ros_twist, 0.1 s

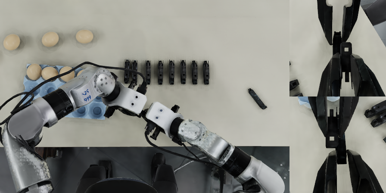R 242 -54 45, 37 67 -65, 87 -49 0, 13. L 248 -21 62, -33 -55 -76, -89 46 5, 13. Camera 152 -2 864, 17 -6 -98, 0 -100 6

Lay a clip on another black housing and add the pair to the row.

right_twist: {linear: {x: 0.000, y: 0.000, z: 0.000}, angular: {x: 0.00, y: 0.00, z: 0.00}}
right_gripper: {position: 0.000}
left_twist: {linear: {x: 0.019, y: -0.002, z: -0.014}, angular: {x: 0.00, y: 0.00, z: 0.00}}
left_gripper: {position: 0.000}
